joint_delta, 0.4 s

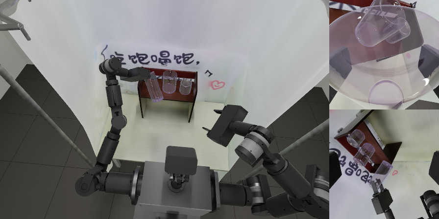R joints 85 80 149 72 151 -77 -13, 262 -137 600, 58 30 -75, -78 48 -41, 86. L joints -31 106 13 30 -142 100 2, 588 187 489, 45 -63 -63, -26 -77 58, 65. Camera -183 49 1310, 56 3 -83, 9 -100 2

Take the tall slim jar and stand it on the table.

R384624512350515541556500 L462484431476498594196495
